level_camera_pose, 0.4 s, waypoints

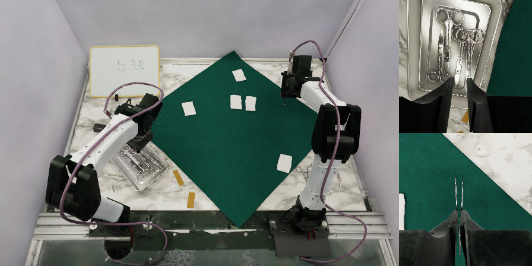R 363 869 689, 5 75 66, 100 0 -7, 7. L -208 836 423, -38 89 27, 59 1 80, 22. Camera 946, 1 87 49, 100 -1 0
R591717422505575566600500493007 L448709356462589527559501580022

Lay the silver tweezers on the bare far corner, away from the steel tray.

R618718440518576562596499473000 L448709356462589527559501580021
